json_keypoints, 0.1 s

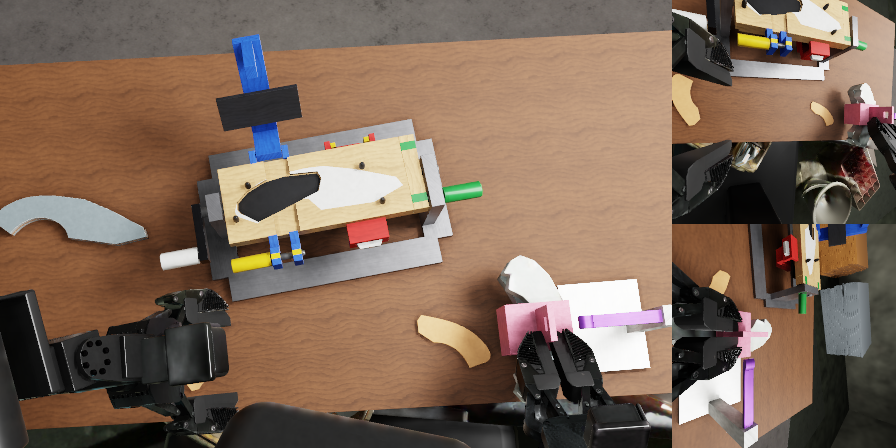R 204 -238 336, 82 2 -57, 2 -100 -1, 7. L 205 111 349, 3 -51 -86, -100 -6 0, 72. Camera 163 0 1266, 20 -1 -98, -6 -100 0
{"right": {"points": [105.3, -240.1, 404.4, 203.3, -224.1, 335.8, 203.9, -251.1, 335.6]}, "left": {"points": [201.6, 172.8, 451.8, 159.8, 108.3, 348.9, 251.2, 113.9, 349.0]}}

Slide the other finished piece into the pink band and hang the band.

{"right": {"points": [104.9, -248.3, 403.8, 202.7, -234.1, 334.8, 203.2, -257.8, 334.7]}, "left": {"points": [201.9, 172.8, 451.7, 160.1, 108.2, 348.9, 251.1, 114.0, 348.8]}}
